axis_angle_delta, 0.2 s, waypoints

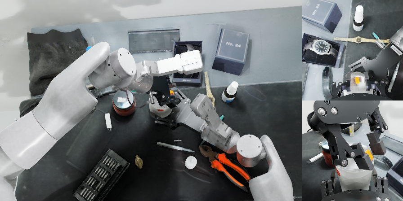R 426 -43 44, 62 75 -24, 77 -64 -1, 71. L 437 -63 118, 7 -53 -84, -99 -12 0, 27. Camera 113 21 1066, 31 -3 -95, -10 -100 0

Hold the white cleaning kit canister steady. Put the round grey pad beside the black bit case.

right position: 0.3 -0.2 0.1; rotation: -0.49 -0.85 -0.19 0.3; gripper: 5.0
left position: 0.0 0.0 -0.2; rotation: 0.09 0.22 0.97 1.8; gripper: 0.0
